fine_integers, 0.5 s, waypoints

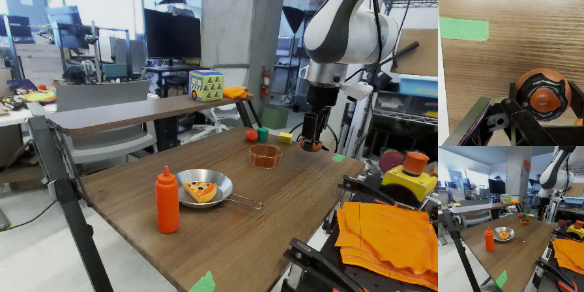R 490 -230 50, -1 1 -100, -11 99 1, 59. Camera 262 423 293, 61 -70 -38, -74 -67 6
49027,-23016,4991,1771,-31316,-168,5885

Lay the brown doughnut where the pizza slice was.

45563,-23097,5413,2868,-31264,32,1891
